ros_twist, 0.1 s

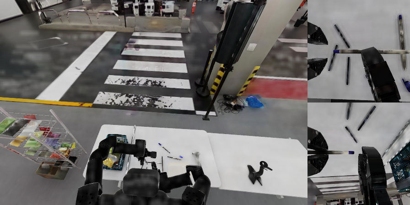R 378 -37 101, 83 29 -48, 51 -2 86, 8. L 393 62 102, 0 0 -100, -100 3 0, 27. Camera -56 -59 1377, 70 3 -72, 5 -100 1

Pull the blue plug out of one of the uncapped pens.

right_twist: {linear: {x: 0.000, y: 0.000, z: 0.000}, angular: {x: 0.00, y: 0.00, z: 0.00}}
right_gripper: {position: 0.000}
left_twist: {linear: {x: 0.005, y: -0.033, z: 0.002}, angular: {x: 0.00, y: 0.00, z: 0.00}}
left_gripper: {position: 0.026}
